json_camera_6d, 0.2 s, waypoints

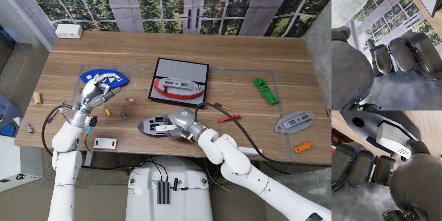R 5 77 833, -30 42 86, 9 91 -42, 21, tips -64 -148 226, -64 -180 226, -31 -144 132, -12 -150 120, 3 -158 114. L -169 -92 692, 99 -14 -3, -11 -84 53, 38, tips -70 141 222, -69 189 223, -29 146 128, -12 151 120, 5 160 111. Camera 855, -2 -42 -91
{"right": {"position": [0.005, 0.077, 0.833], "rotation": [0.949, 0.049, 0.310, 0.089, 0.905, -0.415], "gripper": 0.021, "thumb": [-0.064, -0.148, 0.226], "index": [-0.064, -0.180, 0.226], "middle": [-0.031, -0.144, 0.132], "ring": [-0.012, -0.150, 0.120], "little": [0.003, -0.158, 0.114]}, "left": {"position": [-0.169, -0.092, 0.692], "rotation": [0.096, 0.520, 0.849, -0.107, -0.843, 0.528], "gripper": 0.038, "thumb": [-0.070, 0.141, 0.222], "index": [-0.069, 0.189, 0.223], "middle": [-0.029, 0.146, 0.128], "ring": [-0.012, 0.151, 0.120], "little": [0.005, 0.160, 0.111]}}

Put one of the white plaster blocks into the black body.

{"right": {"position": [0.005, 0.081, 0.839], "rotation": [0.950, 0.049, 0.309, 0.089, 0.904, -0.417], "gripper": 0.000, "thumb": [-0.064, -0.148, 0.226], "index": [-0.064, -0.180, 0.226], "middle": [-0.031, -0.144, 0.132], "ring": [-0.012, -0.150, 0.120], "little": [0.003, -0.158, 0.114]}, "left": {"position": [-0.169, -0.092, 0.692], "rotation": [0.095, 0.521, 0.848, -0.107, -0.842, 0.529], "gripper": 0.040, "thumb": [-0.069, 0.141, 0.222], "index": [-0.068, 0.188, 0.223], "middle": [-0.029, 0.146, 0.128], "ring": [-0.012, 0.151, 0.121], "little": [0.005, 0.160, 0.111]}}
